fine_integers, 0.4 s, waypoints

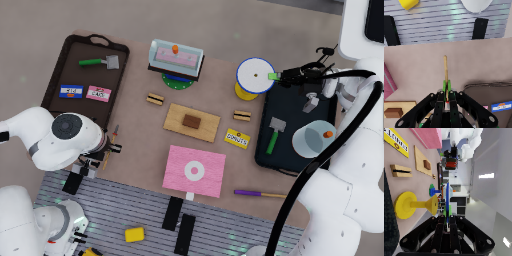R 672 -264 166, -13 99 -2, 1 2 100, 8. L 303 259 75, 0 0 -100, 3 100 0, 7. Camera 232 -73 1048, 21 5 -98, 22 -98 0
67155,-26420,16643,1345,-21742,-21231,805,30303,25867,7472,-488,-31365,-3,727

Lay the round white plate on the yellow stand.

68401,-26376,14636,1297,-21771,-21339,0,30244,25845,7498,-500,-31360,46,20
